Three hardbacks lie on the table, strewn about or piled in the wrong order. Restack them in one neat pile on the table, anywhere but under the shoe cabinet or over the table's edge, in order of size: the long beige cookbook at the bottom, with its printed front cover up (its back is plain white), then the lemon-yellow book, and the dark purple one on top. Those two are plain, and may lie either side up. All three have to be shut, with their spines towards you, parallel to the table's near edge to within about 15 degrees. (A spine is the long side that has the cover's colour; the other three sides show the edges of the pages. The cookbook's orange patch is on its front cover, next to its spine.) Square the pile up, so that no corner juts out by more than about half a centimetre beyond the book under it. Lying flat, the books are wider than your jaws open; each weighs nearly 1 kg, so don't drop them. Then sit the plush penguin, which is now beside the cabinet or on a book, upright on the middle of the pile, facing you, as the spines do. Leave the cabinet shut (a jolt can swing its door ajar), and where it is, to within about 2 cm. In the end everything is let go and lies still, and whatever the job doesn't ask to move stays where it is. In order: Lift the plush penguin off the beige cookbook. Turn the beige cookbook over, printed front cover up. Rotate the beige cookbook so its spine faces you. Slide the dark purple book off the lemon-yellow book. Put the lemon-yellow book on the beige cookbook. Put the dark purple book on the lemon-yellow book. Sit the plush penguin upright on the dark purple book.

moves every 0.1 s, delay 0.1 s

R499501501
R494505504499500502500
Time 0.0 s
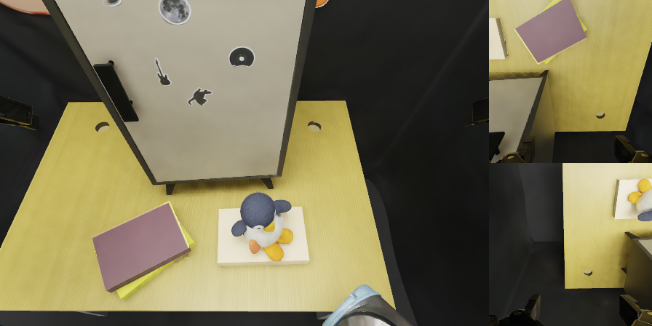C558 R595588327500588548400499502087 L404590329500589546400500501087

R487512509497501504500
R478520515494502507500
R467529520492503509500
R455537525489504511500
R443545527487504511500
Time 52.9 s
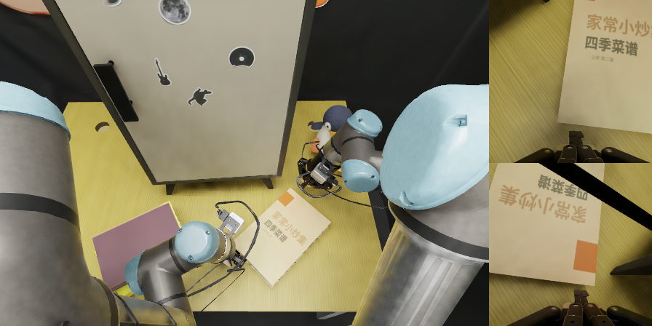C558 R544707361467594496424476561000 L488710310517597520578500437000

R500482500 L499495500
R500484501 L499497500
R500486501 L499497500
R500488501 L499498500
R500489501 L499498500
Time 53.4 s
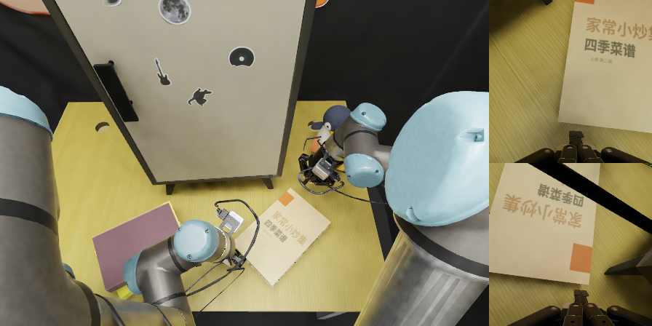C558 R544702361467594496424476561000 L488709310517597520578500437000

R500490500 L499498500
R500491500
R500491500
R500492500 L499499500
R500493501
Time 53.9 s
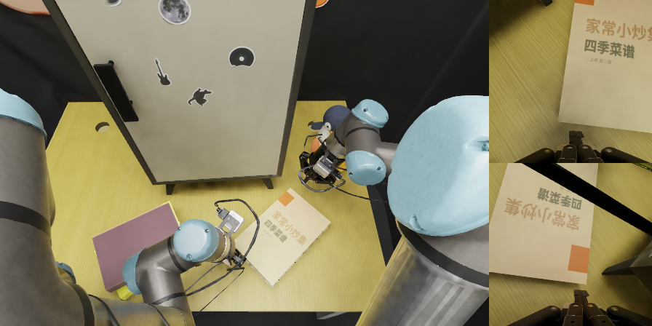C558 R544699361467594496424476561000 L488708310517597520578500437000

R500494501
R500495501 L499499500
R500495501
R500495500
R500495500
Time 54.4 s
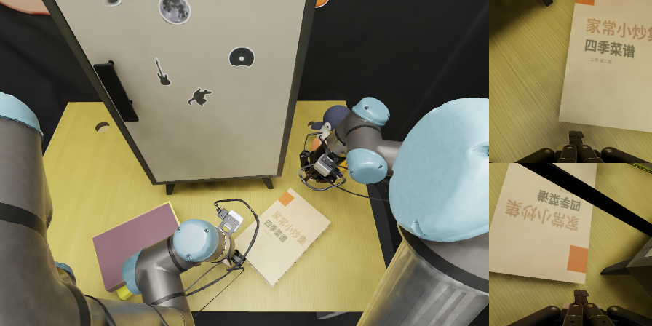C558 R544698361467594496424476561000 L488708310516597520578500437000

R500495500 L500499500
R500495500
R500495501
R500495501
R500495501
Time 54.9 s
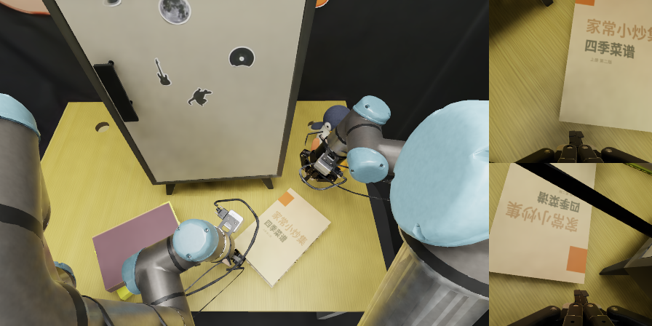C558 R544697361467594496424476561000 L488707310516597520578500437000

R500495500 L500499500
R500496500
R500497500
R500497500
hold
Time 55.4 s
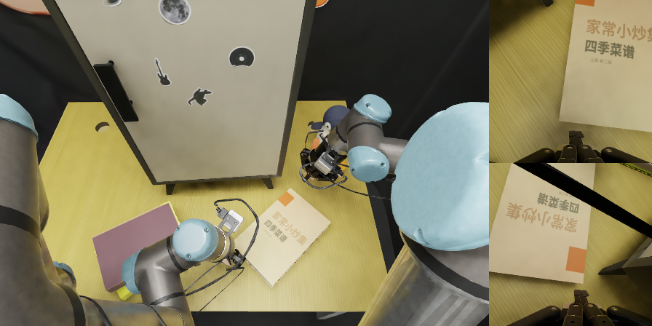C558 R544695361467594496424476561000 L488707310516597520578500437000

hold
hold
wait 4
R503502495499503499500 L499500503501503501500
R506503490499507498500 L497500507501507502500
R509504485498511498500 L496500510502511503500
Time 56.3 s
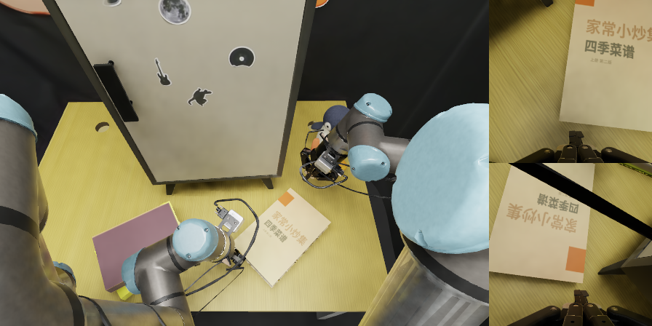C558 R544695361467594496424476561000 L488707310516597520578500437000

R510505483498513497500 L495500512503513503500
R511505481497514497500 L496500513503514503500
R511505479497515497500 L496500514503515503500
R511504478497515497500 L497500515503515503500
R510504479497515497500 L497500515503514503500
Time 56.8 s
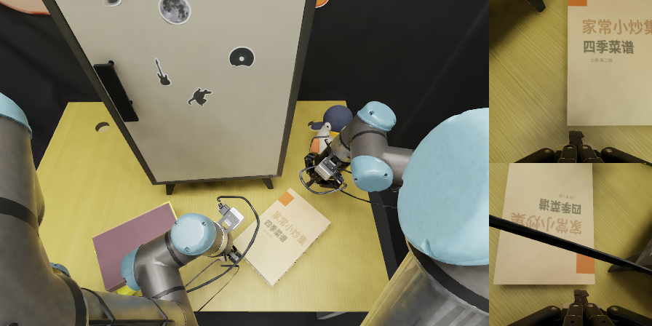C558 R547696356470595498433480571000 L486707314516597521568504427000

R509504479497515497500 L498500515503514503500
R509504479496515497500 L498500515503515503500
R508504478496516497500 L499500516504515503500
R507504479496514498500 L499500514503514503500
R507504479496515498500 L500500515504514502500
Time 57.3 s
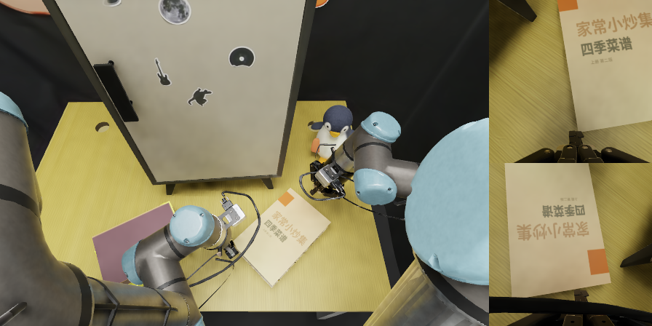C558 R550697350473596499444485582000 L485707318516596521556509418000

R506504478496515498500 L501500516504515502500
R506504477496516498500 L502500516504516502500
R505504479497514498500 L502500515504514502500
R505504479496515498500 L503500515504514502500
R504504478496515498500 L503500515504515502500
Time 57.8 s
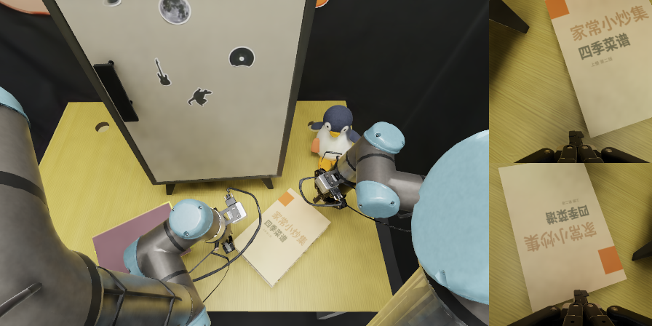C558 R551698344474597499456489589000 L486707322517596522544513411000

R504505477496516498500 L504500516504516502500
R503504480496514498500 L504500514504514502500
R502504480496515498500 L505500514504514502500
R502504479496515499500 L506500515504515502500
R501504478496516499500 L507500516505516501500
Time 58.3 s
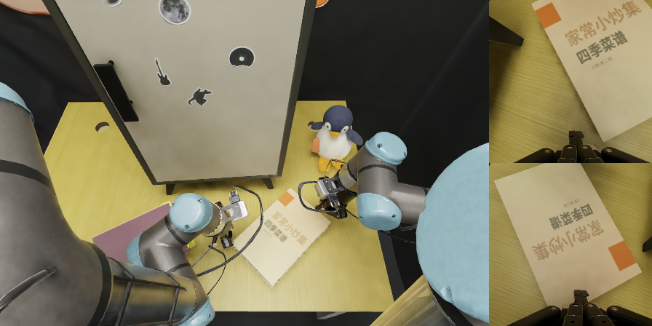C558 R553699338476597499470493595000 L486707327519595524529517406000

R501504481496514499500 L506500513504513501500
R500504480496514499500 L507500514504514501500
R499504479495515499500 L508500514505515501500
R499505478495517499500 L509500515505516501500
R499504482496514499500 L507500512504514501500
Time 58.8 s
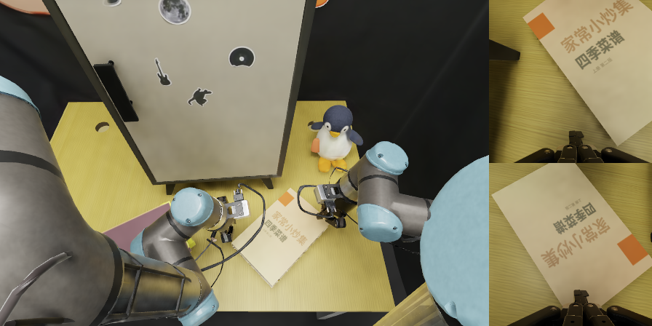C558 R553700331477597498487498599000 L488707331521594525513522403000

R498504481496515499500 L509500513504514500500
R498504480496515500500 L510500513505515500500
R497504479495517500500 L511500514505516500500
R496505477495518500500 L513499515506518500500
R495505477494519500500 L514499515506519500500
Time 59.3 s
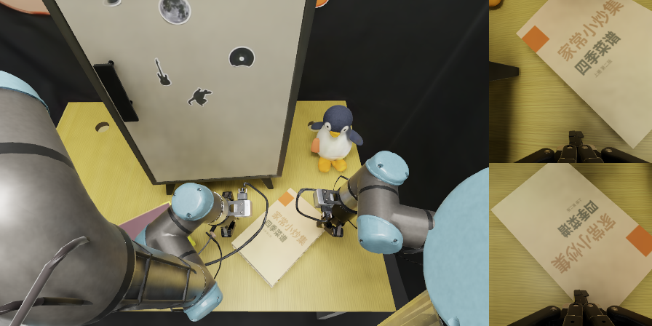C558 R552701326478597498501503600000 L491707335525594526499527404000

R494505477494519500500 L514499514506519500500
R493505477494520501500 L516500514506520500500
R492505478494521501500 L517500514506520499500
R492505479494520501500 L517500513506519499500
R491505480495519501500 L517500512506519499500
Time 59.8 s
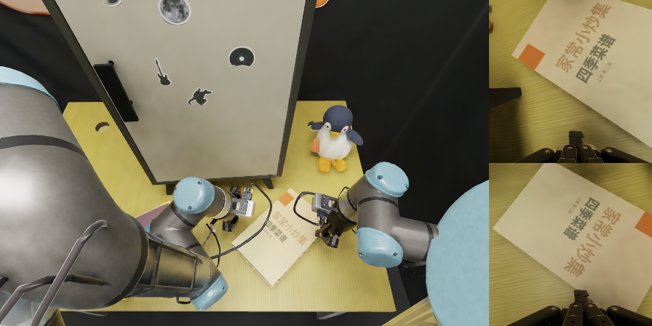C558 R550703319477597496523509597000 L495707339530592526478533408000

R491505482495518502500 L517500510505518499500
R491505483495517502500 L516500509505517499500
R493504486496515502500 L514500508504514499500
R493504487496514501500 L513500507504514499500
R493503488496513501500 L513500506504513499500
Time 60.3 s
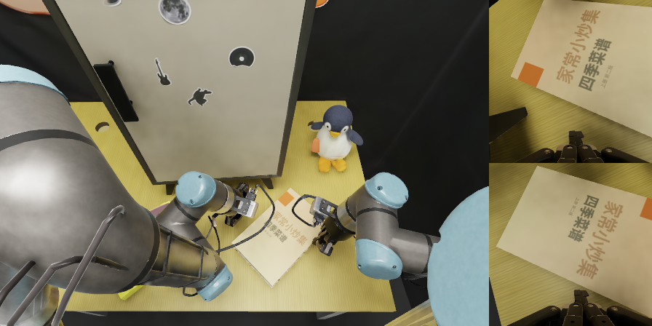C558 R548704313475597496540515590000 L500707342536590524463538415000

R493503489497512501500 L512500505503512498500
R493503490497512502500 L512500505503511498500
R493503491497511502500 L511500504503510498500
R495502493498508501500 L509500504502508499500
R495502494498508501500 L508500503502508499500
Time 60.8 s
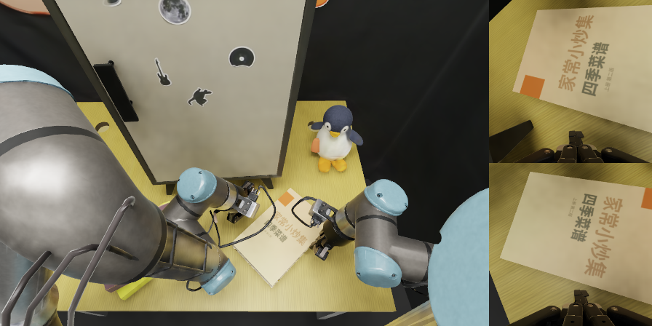C558 R546705311473596496550518585000 L503706344540589523454541421000

R496502494498507501500 L508500503502507499500
R496502494498507501500 L507500502502507499500
R496502494498506501500 L507500502502507499500
R496502495498506501500 L507500502502506499500
R496502495499506501500 L506500502502506499500
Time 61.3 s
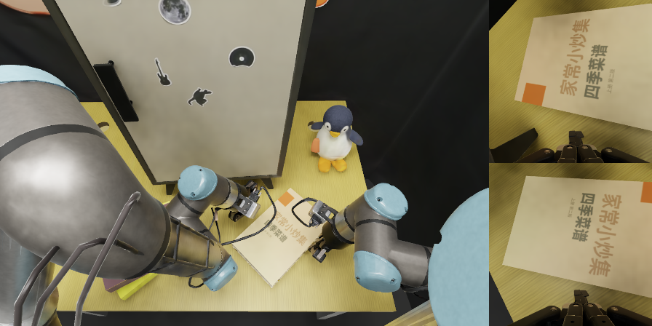C558 R545705309472596496557520580000 L506706344543588521448543426000

R496502496499505501500 L506500502501505499500
R497502496499505501500 L505500502501504499500
R497502496499504501500 L505500502501504499500
R497502496499504501500 L505501501501504500500
R497502496499504501500 L505501501501504500500
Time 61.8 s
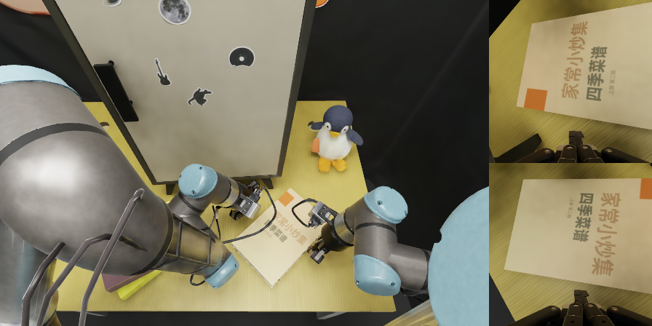C558 R544706308471596496561521577000 L507706345545587520445545430000

R497501497499504501500 L504500501501504500500
R497501497499504501500 L504501501501504500500
R497501497499504501500 L504501501501503499500
R497502497499504501500 L504501501501503499500
R497502497499504501500 L505500501501504499500
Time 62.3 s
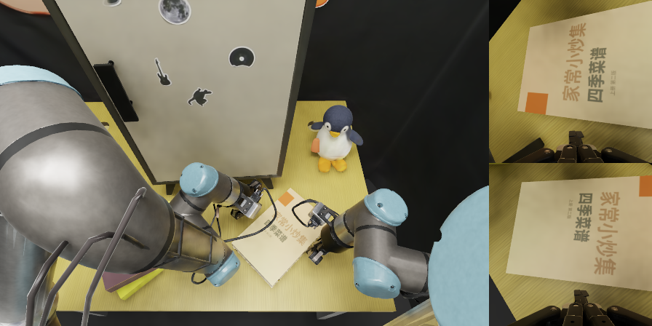C558 R543706307470595497564523574000 L508706345546587519442546433000

R497502496499504501500 L505500501501504499500
R498502497499503501500 L504500501501503500500
R499501497 L503500501
R499501498
hold
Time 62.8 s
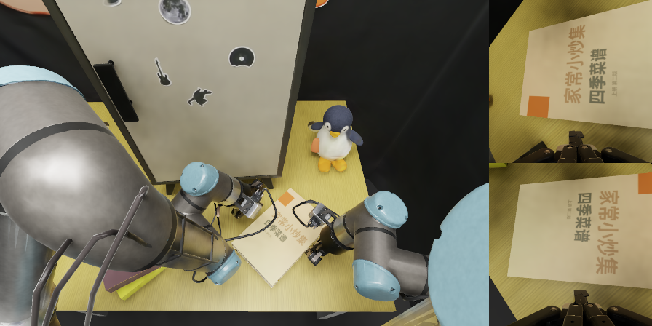C558 R542706307469595497566524571000 L510706345547586519440547435000

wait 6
R500505501 L499506500
R500510501 L499511500
R500515501 L500514500
R500517500 L500516500
R500517500 L500516500
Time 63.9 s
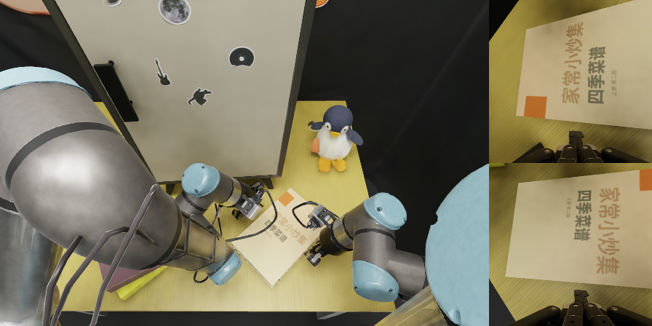C558 R542708306469595497566524571000 L510708345547587519440546435000

R500516500 L500515500
R500515500 L500514500
R500513500 L500513500
R500512501 L500511500
R500511501 L500510500
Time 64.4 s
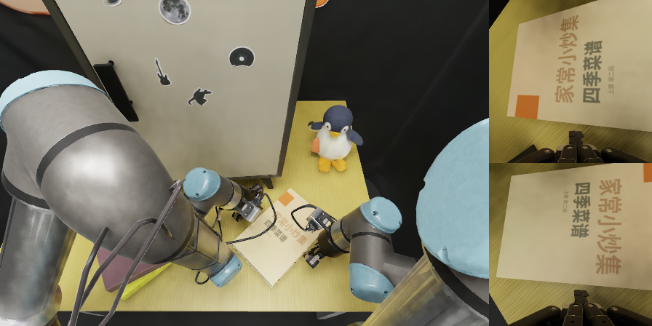C558 R542713306469595497566524571000 L510713345547587519440546435000

R500510501 L500509500
R500509501 L501508500
R500508501 L501507500
R500507501 L501507500
R500506501 L500506500
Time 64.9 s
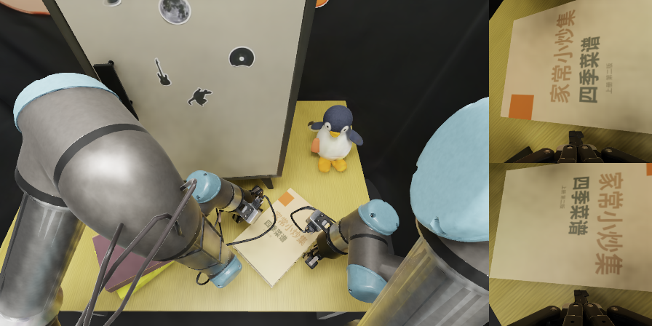C558 R542716306469595497566524571000 L510716345547587519440546435000

R500505501 L500505500
R499504501 L501504499
R499503502 L501503499
R498502502 L502502498
R498502503 L502502498
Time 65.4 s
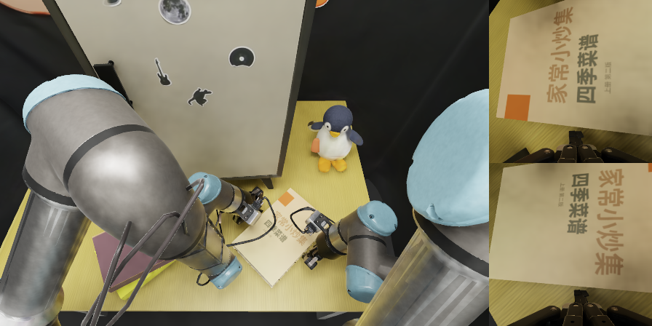C558 R542718306469595497566524571000 L510717345547587519440546435000

R498502503 L502502498
R497502503 L502501498
R497501504 L503501498
R497500504 L503500497
R497500504 L503500497
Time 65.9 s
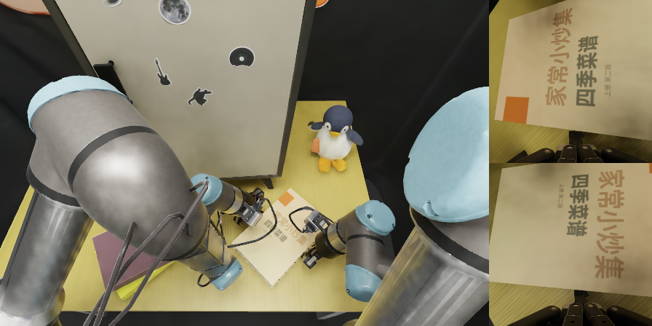C558 R542718307469595497566524571000 L510718344547586519440547435000

R498500503 L502499497
R498500502 L502499498
R499499502 L501500498
R499499502 L501499498
R499499502 L501499498
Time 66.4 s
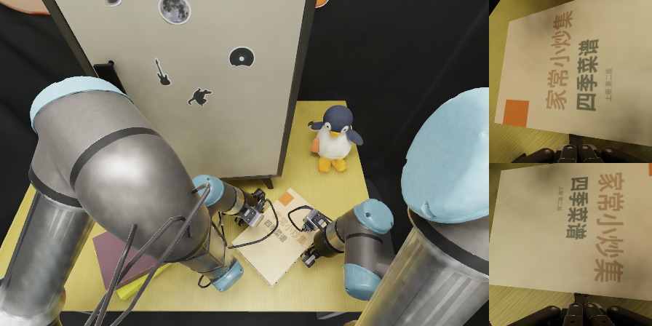C558 R541718308469595497566524571000 L511718344547586519440547435000

R499499502 L501499498
R499499502 L501499498
R499499502 L501499498
R499499502 L501499498
R499499502 L501499498
R499499502 L501499498
R499499502 L501499498
R499498503 L502498498
R499496504 L503496498
R499492503 L502492497
R499488503501499500500 L502488496500500499500
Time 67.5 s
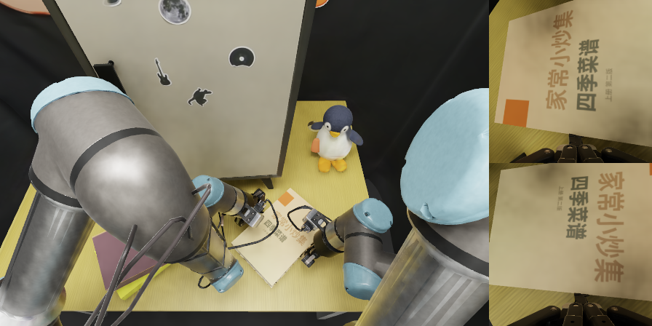C558 R541718308469595496566525571000 L511718344546587519440547435000

R500488501501496500500 L499488491500497499500
R500490499501493500500 L497489486500494499500
R501492498501492500500 L495492484500493499500
R501495497501490500500 L494494481500491499500
R501496497501489500500 L494495479500490499500
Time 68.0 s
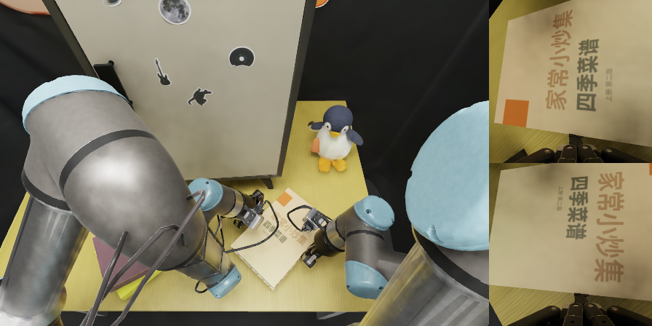C558 R541716307469595494563525573000 L510716341545587521443546433000

R501497497501490500500 L494496480500491499500
R501498497501489500500 L494496480500490499500
R500498497501489501500 L494496479500490499500
R500498498501489501500 L494496480500490498500
R500498498501489501500 L494496480500490498500
